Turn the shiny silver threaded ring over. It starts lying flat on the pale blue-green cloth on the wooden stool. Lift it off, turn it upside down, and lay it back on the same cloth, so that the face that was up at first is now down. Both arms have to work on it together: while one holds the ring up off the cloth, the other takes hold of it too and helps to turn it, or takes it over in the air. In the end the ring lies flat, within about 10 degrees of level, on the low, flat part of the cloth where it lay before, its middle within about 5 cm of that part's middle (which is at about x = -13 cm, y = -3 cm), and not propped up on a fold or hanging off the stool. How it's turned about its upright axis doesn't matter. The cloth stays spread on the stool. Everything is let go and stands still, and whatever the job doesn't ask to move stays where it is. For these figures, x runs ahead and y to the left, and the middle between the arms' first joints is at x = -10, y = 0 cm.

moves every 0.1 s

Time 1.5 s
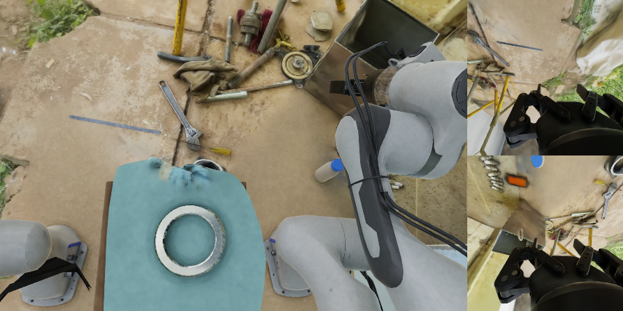C572 R585658342498587550400499498088e571616191 L375660335496589546400497496087e394616186

R500498493497500501483 L507498494500504501472
R499496486494500502483 L514496488499508502472
R498492476489501504485 L525493478498515503475
R497486468485501506495 L535490470498520504486
R498485473488501506500 L531490474499517503495
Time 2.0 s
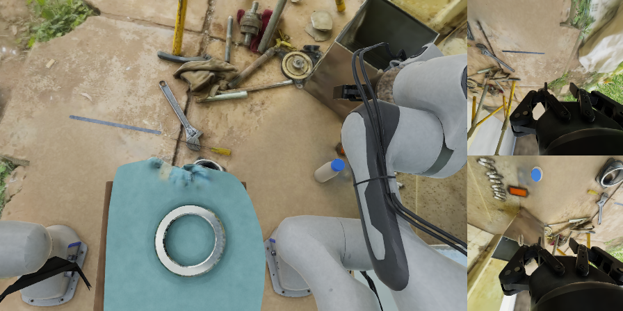C572 R584657336496591541400497498071e571616191 L380659331499590544401494509059e391619183

R497483472487501507500 L533489472499519504500
R496484470485502507500 L535490469499521504500
R496487475487502506500 L529493474499517504500
R494485475485502507500 L532492472499519503500
R493485472484502508500 L535492470498521504500
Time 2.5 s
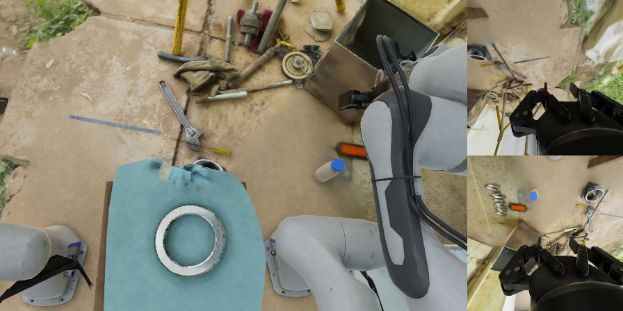C572 R583654326491596526400491500071e571615192 L390656322503590543405489531059e384628178

R494487478486501507500 L530493475498517503500
R493485476485501507500 L532492472498519503500
R491485473484502507500 L534490470498521504500
R492486478486502506500 L529491474498517503500
R490485477485502507500 L532489472498519503500
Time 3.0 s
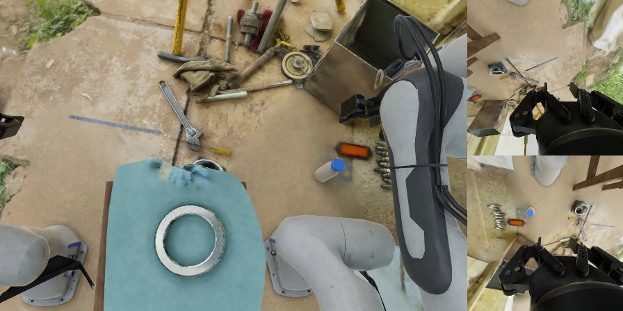C572 R581651316486599509401485503071e572611196 L401655314508591540415485551059e375634176

R488484474484502508500 L534489469497521504500
R489486479486502507500 L529491474497518503500
R488484478485502507500 L531490471497519504500
R485483475484502507500 L533490469497521505500
R487485479486501506500 L528491473497517504500
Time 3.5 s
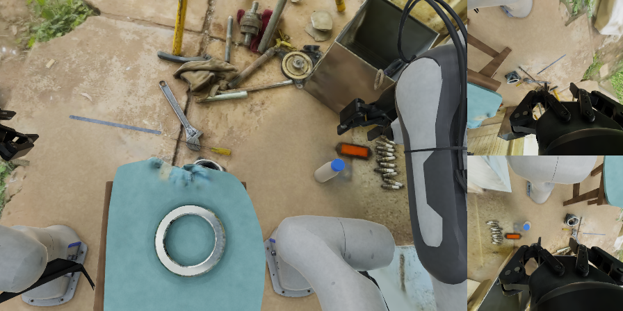C572 R577648308480598493402480507071e572608199 L410653306511593535428483568059e368636177

R485483478485501506500 L531491471497519504500
R482483476484502507500 L533491468497521504500
R484484480486502506500 L527492473497517504500
R482484480485502506500 L530492470497519504500
R480483478484502506500 L532492468497521505500
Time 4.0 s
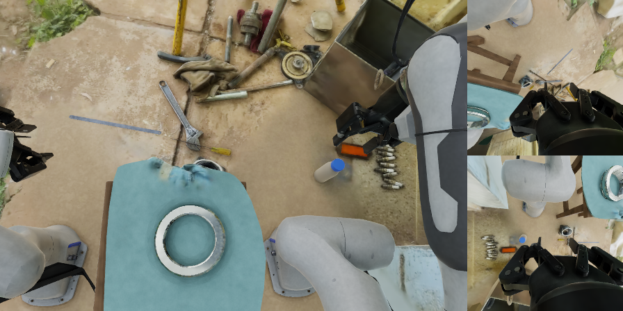C572 R573645300474594477404476512071e572605203 L421652298514594531446481582059e360637180

R483485482486501505500 L527493473497518504500
R481484481485501506500 L530492471496519505500
R478483479483501506500 L533493469496521506500
R481484482486501505500 L528493474496517505500
R479484482485501505500 L531493472496519506500
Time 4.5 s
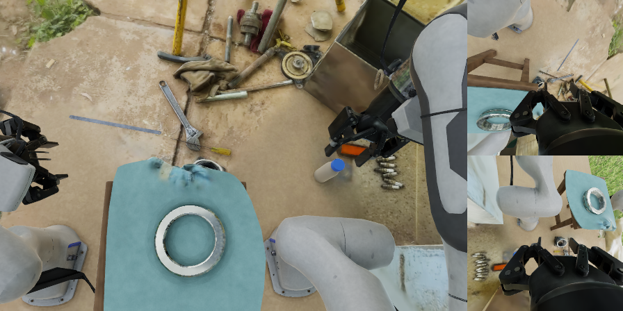C572 R566642291466585460406471517071e573602207 L432650288516595526468480593059e353635185

R476483480484501505500 L534494469495521507500
R479485484486501504500 L528494473495518506500
R477484483485501504500 L531494471495519507500
R475483482483501505500 L533494469495521507500
R479485485486501504500 L528494473495518506500
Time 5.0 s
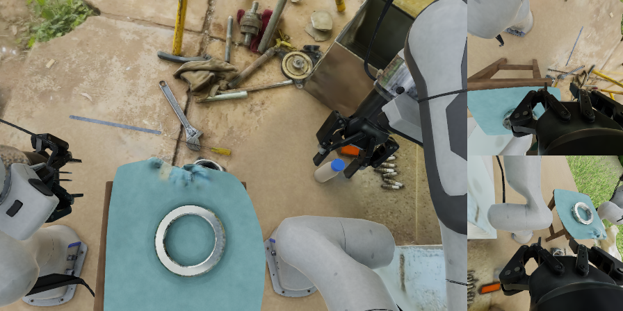C572 R558638284461575446408469523071e573600210 L442650280516597520491481598059e350629191

R477485485485501504500 L531495471495519506500
R474485483483502505500 L533495468495521507500
R478487485486501504500 L528495473496517506500
R475488485485501504500 L531496470496519507500
R472489483483502505500 L533496468496521507500
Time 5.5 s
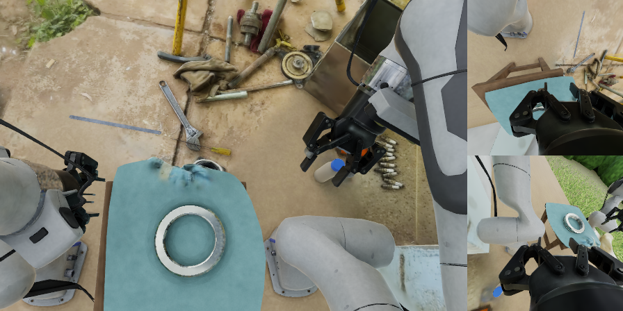C572 R550635280457562435410468529071e572598214 L452649271514598515514483598059e349621198

R476491485485502504500 L528496473496518506500
R475491484484502504500 L531496471496519507500
R473490483483502505500 L534496469495521507500
R477491486486502504500 L529496473496518506500
R474491486484502505500 L533497471496519506500
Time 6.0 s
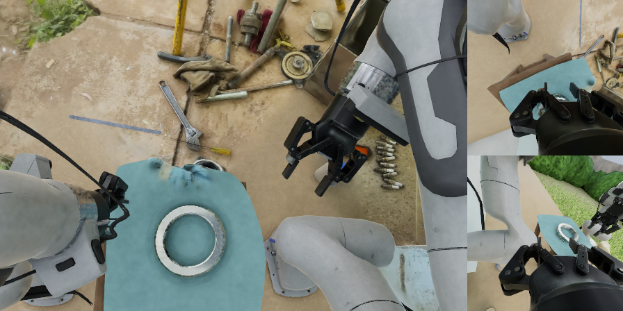C572 R542632275454549426411469534071e571596216 L461650263511599510534487593059e350614205

R472490485483502505500 L536497469496521507500
R476491487485502504500 L531497473496518505500
R475492487484502504500 L534497472496519506500
R475491488484502505500 L534498472496519505500
R477491489485502505500 L532498474496518505500
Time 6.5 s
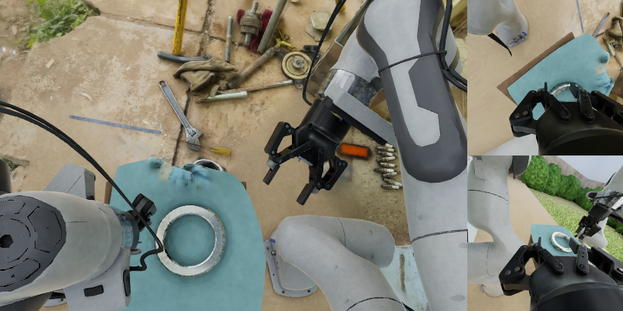C572 R533630271451533419413470540071e570596217 L470650255506600505555492583059e356606212

R479492490486502504500 L530498475497516504500
R482492491488502503500 L528498478497514504500
R484492492489502502500 L525497480497513503500
R486492492491501502500 L523497483497511502500
R490493494492501501500 L518497486498508501500
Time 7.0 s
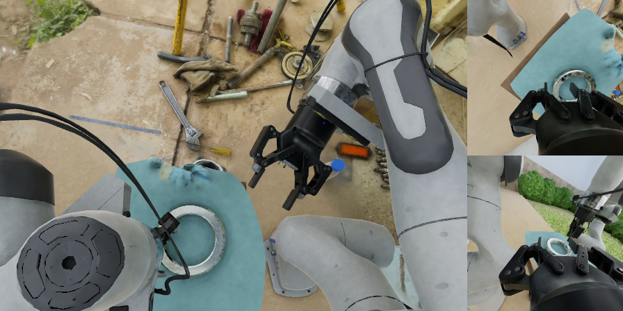C572 R526629268450520416415472544071e569595218 L478651248502600502568497573059e362599218

R492494495493501501500 L516497488498507501500
R493494495494501501500 L515497488498506501500
R492494495494501501500 L514497488498506500500
R492493495494501501500 L515498488498506501500
R491493495494501501500 L515498488498506501500
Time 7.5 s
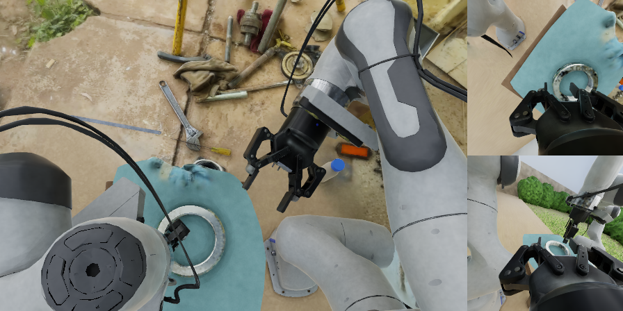C572 R524628268449516415415473546071e568595219 L481651246500600501572499569059e365597220

R494494496495501501500 L513498490499505500500
R496495497496501500500 L511498492499504500500
R498495497496501500500 L509497493
R498495497497501500500 L508497494
R499495498497501500500 L507497495
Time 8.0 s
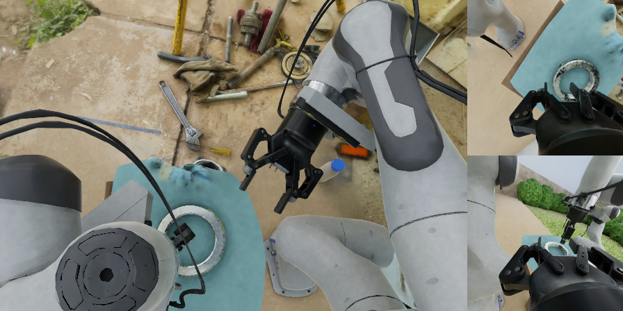C572 R523628267449514415416473546071e568595219 L482651245499600501574500567059e366597221

R499495498497501500500 L507497495
R499495498 L506497495
R499494498 L506497495
R499494498 L506497495
R499494498 L506497495
R499495498 L506497495
R499495498 L506498496
R499496498 L505499497
R499497498 L504500498
R499497498 L502500499
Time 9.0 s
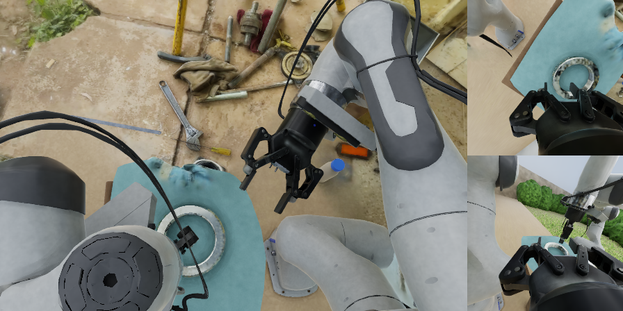C572 R523628267449513415416473547071e568595219 L484650244500600500575500566059e367596222

R499497498
R499497498
R499497498
R499498498
R499499498
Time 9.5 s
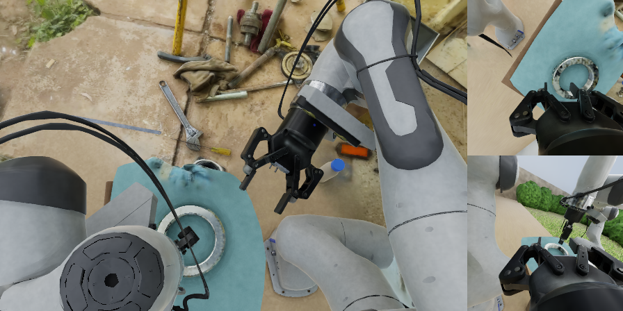C572 R523627267449512415416474547071e567595219 L484650244500600500575500566059e367596222

hold
hold
hold
hold
hold
hold
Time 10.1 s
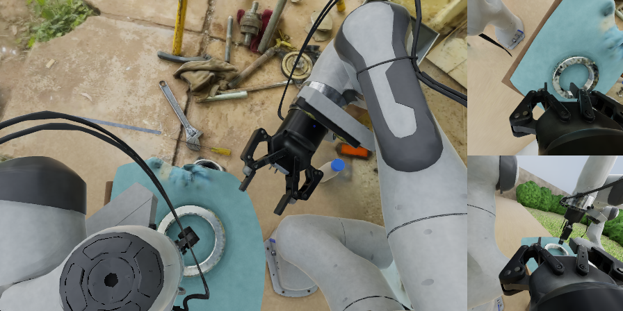C572 R522627266448512415416474548071e567595218 L484650244500600500575500566059e367596222

hold
hold
L500509500
L501518500
L500529500
L499538500
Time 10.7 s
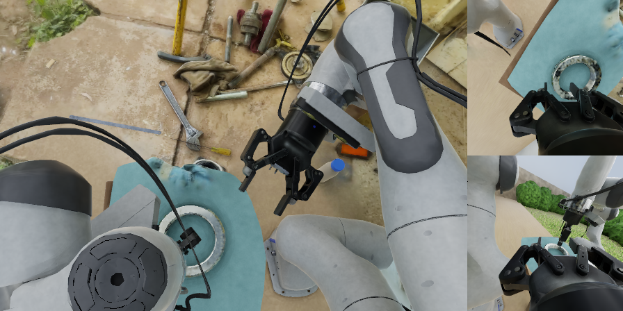C572 R522627266448512415416474548071e567596218 L485654244500600500575500566059e367596222

L498536500
L497531500
L497522501
L497515501
L497510501500500499460
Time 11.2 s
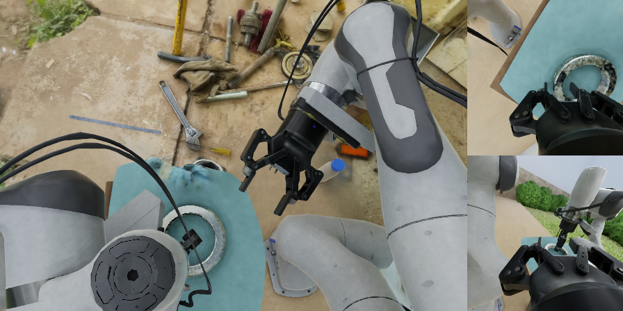C572 R522627266448512415416474548071e567596218 L485662243500600500575500566058e367596221

L497506501500500499460
L497505501500500500460
L496504501501500500460
L495505502500500500463
L497506503501500500472
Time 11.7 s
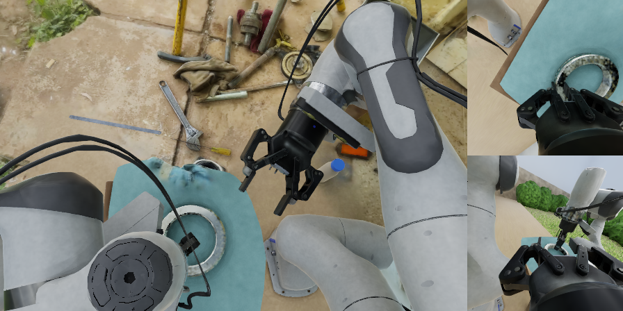C572 R522627266448512415416474548071e567596218 L485662243500600500575500566025e367596221

L497506504500500500475
L497506504500500500475
L497506504501500500475
L497506504
L497506504
L497506504
L497506504
L497495504
L497485504
L497470506502501500490
L498455507504501500490
L498444508505502500490
L500441509512505500490
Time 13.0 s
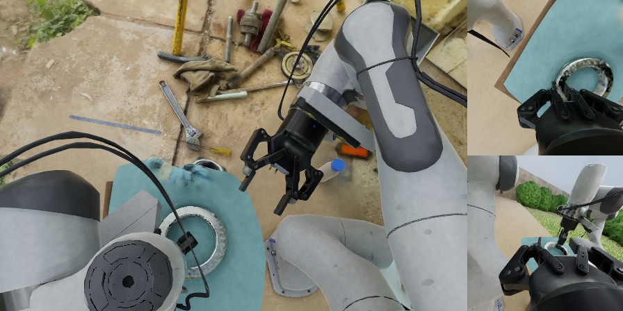C572 R522627266448512415416474548071e567595218 L484659243498600502576500565023e367596221

L503442509518509499477
L504446511524511498477
L505449509526512497477
L504451508527512497490
L503450509528512497490
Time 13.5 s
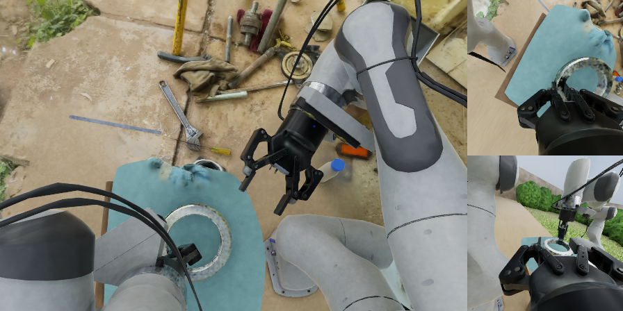C572 R522627266448512415416474548071e567595218 L484652245498597525585488552023e367597219

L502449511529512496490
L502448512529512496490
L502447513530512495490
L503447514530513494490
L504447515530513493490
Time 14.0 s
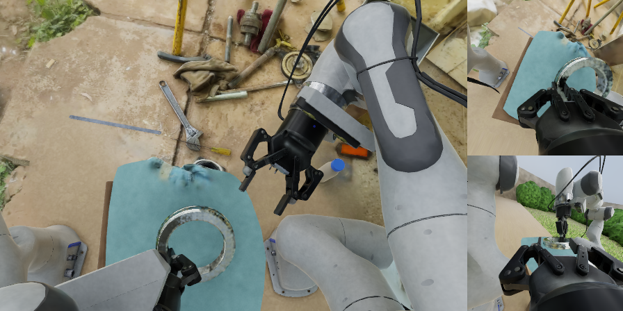C572 R522627266448512415416474548071e567595218 L484647247500587550591480535023e365599216

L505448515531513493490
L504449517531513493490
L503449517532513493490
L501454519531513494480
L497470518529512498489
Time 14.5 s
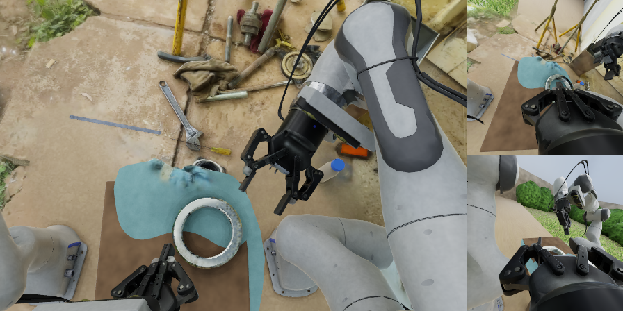C572 R522627267448512415416474548071e567595218 L487634250515565574594467509003e358604211

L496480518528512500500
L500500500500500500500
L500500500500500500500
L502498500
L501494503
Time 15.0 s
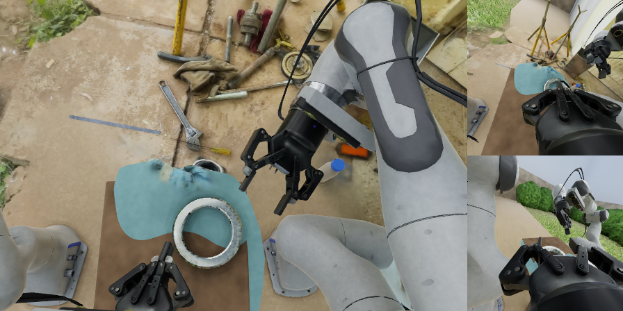C572 R522627267448512415416474548071e567595218 L487633251521555581594467498000e354608209

L501494503
R502500502 L503496503497498501540
R503499505 L504498503493496501540
R506498510 L505501503485493501540
R509498514 L506503504479491502540
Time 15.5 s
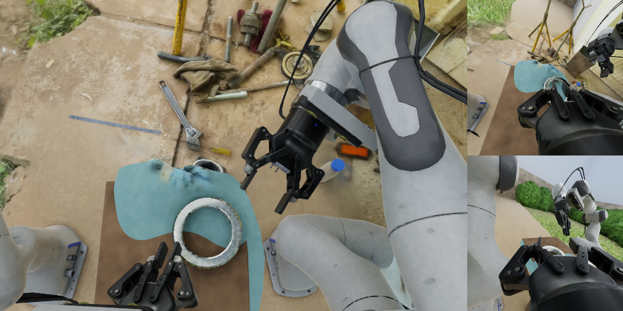C572 R523626267448511416417474548071e567595219 L488634251520560577594466502026e356607210

R511499516 L506505504475489503538
R512500516 L505506503474488504529
R511501514 L504507501473488505520
R510502512 L503507500473488505511
R508503508 L502506499473488505500
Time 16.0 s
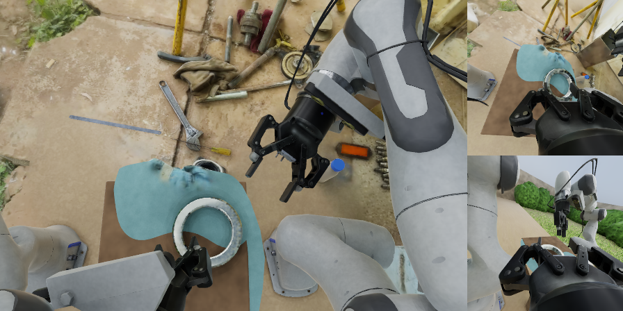C572 R525625272447510416417474549071e568593223 L490639252512582556593471523060e363601215

R507504505 L501506499473488505500
R506504502 L501506499473488505500
R505504501 L500506498473488505500
R505504500 L499505498473488505500
R505504500 L499505498473488505500
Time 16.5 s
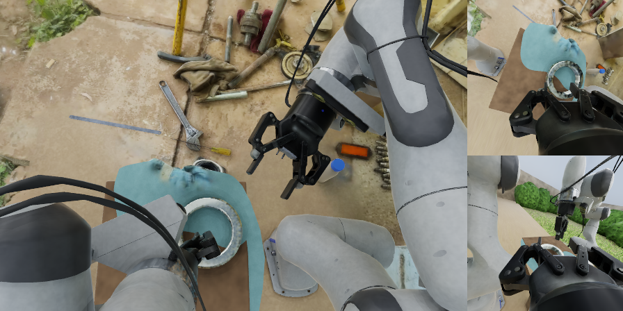C572 R525625273447510416417474549071e568593224 L491643251506595530590482539060e369596220

R505504500 L498504498475489505500
R505504500 L498504498477490505500
R504503500 L497503498483493504500
R502502500 L497503498489495504500
L496502498493497504500
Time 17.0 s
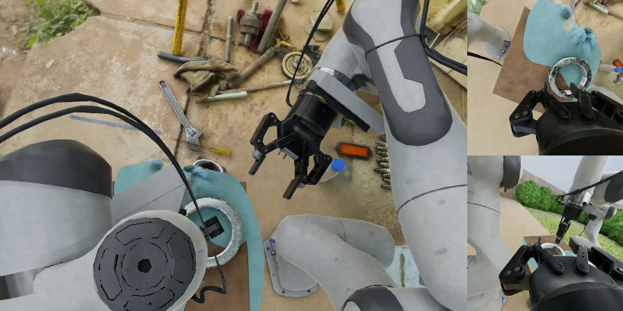C572 R526626273448512415416474548071e568593225 L493648251503600505586495551060e374593225

L495503498494497503500
L494501499496498503500
L493500501497498503500
L493498501498498502500
L493498501498498502500
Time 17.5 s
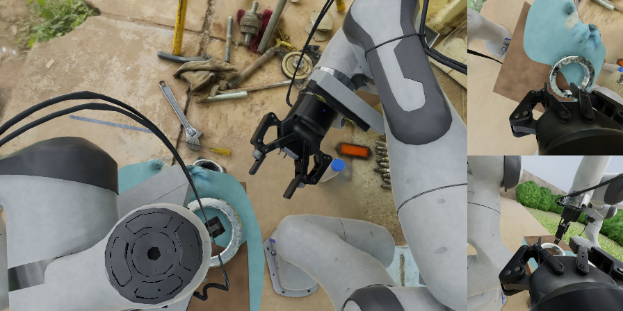C572 R526626273448512415416474548071e568592225 L493649250502600502586497551060e374592226

L494497501498498502500
L494497501498498502500
L494497501498498502500
L494497502498498502500
L493497502498498502500
L494497502498498502500
L494497501
L494497500
L494498500
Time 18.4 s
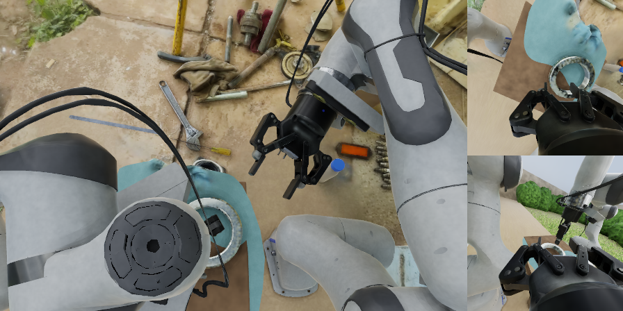C572 R526626273448512415416474548071e569592225 L493649251502600501585498552060e374592226

L495497500
L496497500
L497497500
L497497500
L497506500
L497515500
L497522501
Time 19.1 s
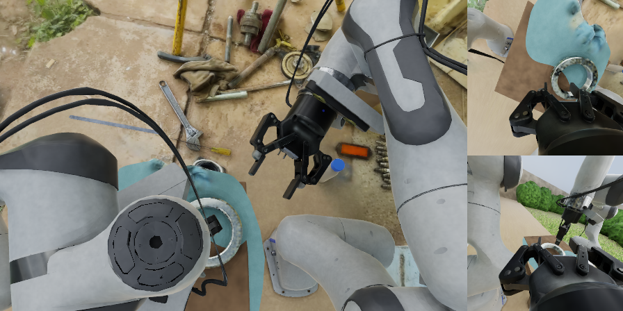C572 R526626273448512415416474548071e569592225 L491651250500600500585500553060e374592226

L499525501
L502524501
L503520500
L504514499
L504511498502501498500
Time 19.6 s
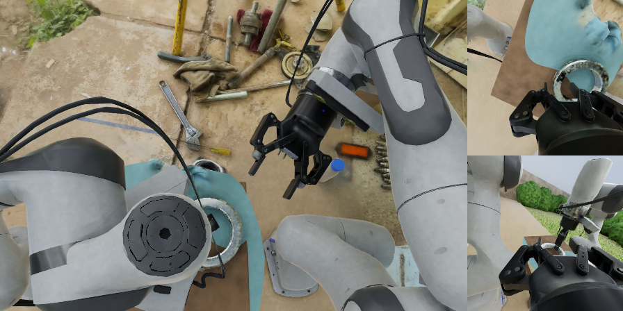C572 R526626273448512415416474548071e569592225 L490658251498600499584502554060e374592226

L504510498502501498500
L504511498502501498500
L504512499502501497500
L504511499502501497500
L504510499501501497500
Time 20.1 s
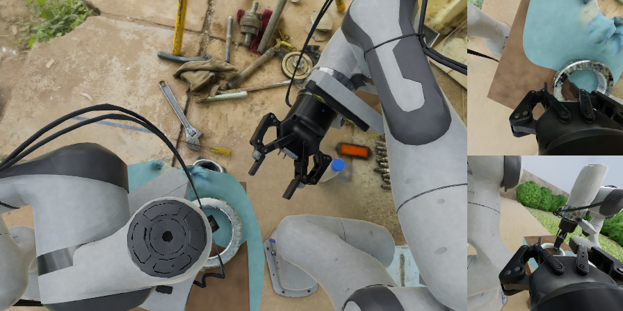C572 R526626273448512415416474548071e569592225 L490661251498600499584502554060e374593226

L503507498501501498460
L503504498501501498460
L504503498502501498460
L504502498502501497460
L504502498502501497463
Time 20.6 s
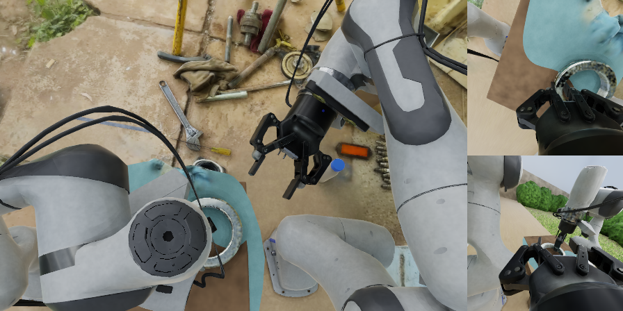C572 R526626273448512415416474548071e569592225 L490662251498600499584503554028e374593226

L505502499502501497472
L506503501502501497476
L506502501501501497476
L506502501501501497476
L506502501501501497490
L506502501501501497490
L506502501501501497490
L506502501501501497490
L506502501
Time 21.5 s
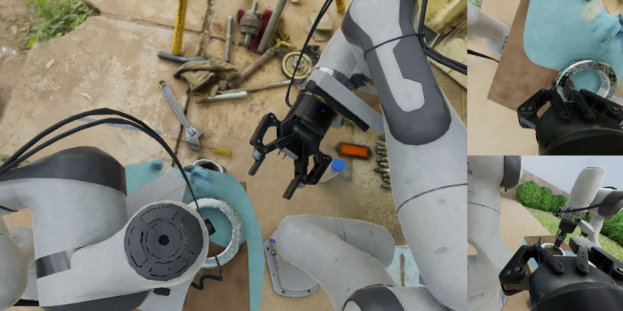C572 R526626273448512415416474548071e569592225 L490662250498600499585502553023e374593226

L506502501
L506502501
L506502501
L506502501
L506502501
L506502501
L506502501
L506496501
L506490501
L506483501
L506476501
L506472501
L505469502
L504470502
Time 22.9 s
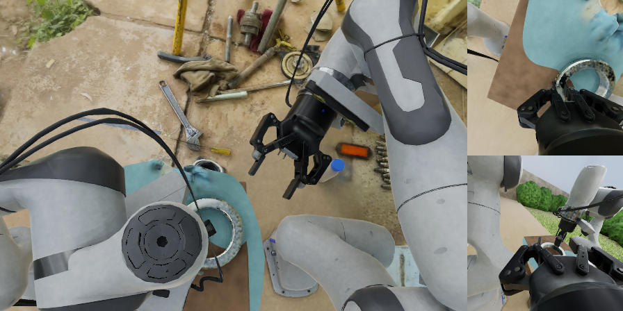C572 R526626273448512415416474548071e569592225 L490661250499600499585501553023e373593225

L504471502
L503473503
L503474503
L503474503
L503474503
L503474503
L503474503
L503469503
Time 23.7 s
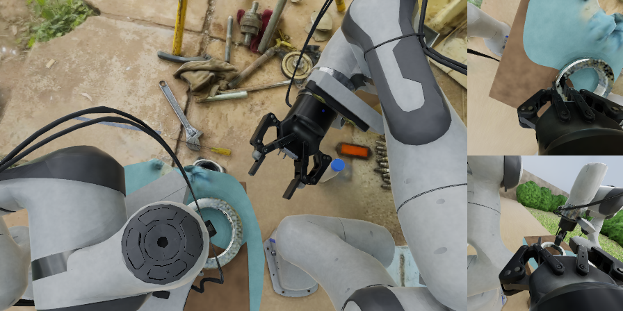C572 R526626273448512415416474548071e569592225 L490659250499600499585502553022e374593226

L504465504
L505463504502500498490
L506465504503500498490
L506471504503500498490
L506477504503500498490
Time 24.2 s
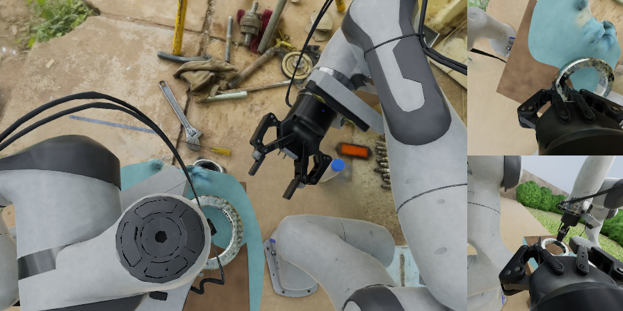C572 R526626273448512415416474548071e569592225 L490653249498600498585503552022e374592226

L506481504503499498490
L505484504503499498490
L505484505503499497490
L505484504503499497490
L505483504503499497490
L505483504503499497490
L504475504505500497490
L503467503506501497490
L503463504511503497490
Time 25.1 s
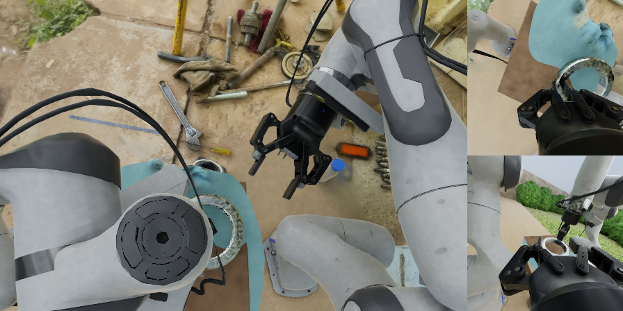C572 R526626273448512415416474548071e569592225 L490651250497600499585503552022e375592226

L504463504516505496490
L504466503521507495490
L503469501524509495490
L502470501526510495490
L502470502527511494490
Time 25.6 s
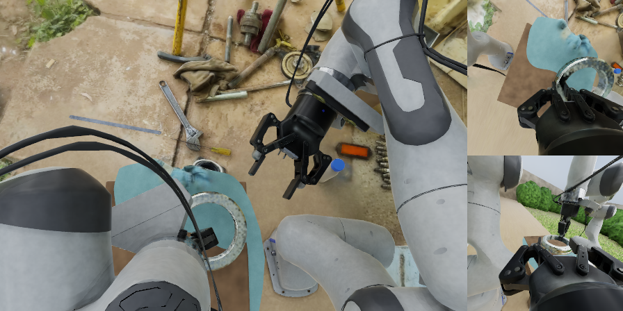C572 R526626273448512415416474548071e569592225 L490645251498598520590493543022e373594224

L503470504528511494490
L504470506528512493490
L505471508528512493490
L506472510528513492490
L506473511529513492490
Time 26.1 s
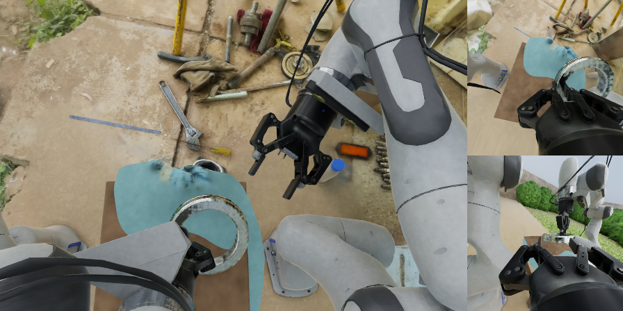C572 R526626273448512415416474548071e569592225 L489641251501590544594484530022e370596220

L505473512529514492490
L504472513530514493490
L503471513530514493490
L503471513531514493490
L502470513531514493490
